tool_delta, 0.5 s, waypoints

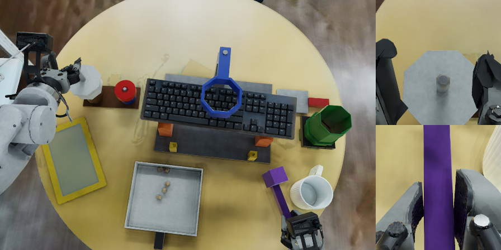R 273 858 21, -21 57 79, 96 0 27, 22. L -313 687 398, 4 51 86, 100 0 -5, 50. Camera 918, 0 95 31, 100 0 0

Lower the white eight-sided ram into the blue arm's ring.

R500500500500500500478 L445502556500501500501
